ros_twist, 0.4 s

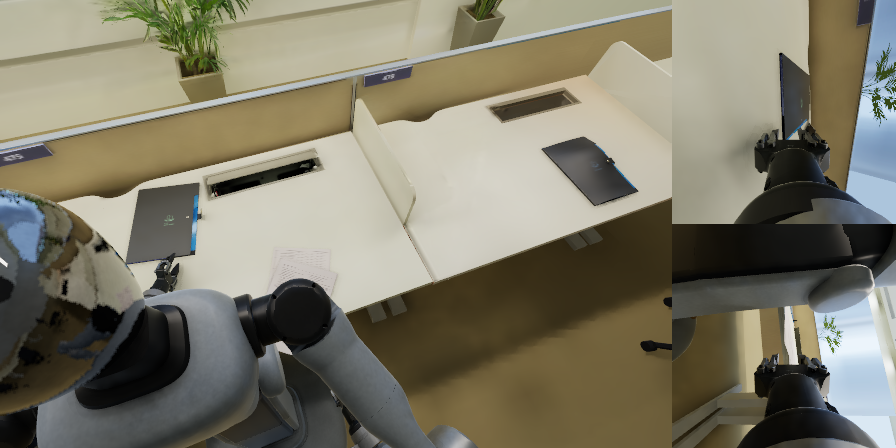R -26 -247 15, 96 24 -15, 17 -11 98, 44. L 468 138 33, 87 -21 -44, 42 -10 90, 45. Camera -171 -217 1066, 49 -19 -85, -33 -94 1

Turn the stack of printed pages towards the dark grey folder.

right_twist: {linear: {x: 0.048, y: 0.031, z: -0.024}, angular: {x: -0.26, y: -0.18, z: 0.27}}
right_gripper: {position: 0.040}
left_twist: {linear: {x: 0.000, y: 0.000, z: 0.000}, angular: {x: 0.00, y: 0.00, z: 0.00}}
left_gripper: {position: 0.046}
